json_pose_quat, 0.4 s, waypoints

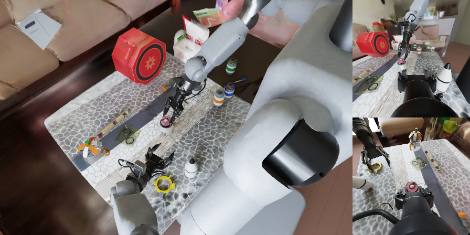R 455 -25 77, 17 49 -86, 94 -34 0, 49. L 350 99 92, 13 -92 -37, -99 -14 0, 70. Camera 28 449 992, 36 -46 -82, -79 -62 0
{"right": {"position": [0.455, -0.025, 0.077], "rotation": [0.156, -0.789, -0.553, -0.218], "gripper": 0.049}, "left": {"position": [0.350, 0.099, 0.092], "rotation": [0.367, 0.625, -0.544, 0.423], "gripper": 0.070}}

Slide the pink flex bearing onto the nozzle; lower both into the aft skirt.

{"right": {"position": [0.454, -0.026, 0.076], "rotation": [0.152, -0.790, -0.554, -0.215], "gripper": 0.007}}
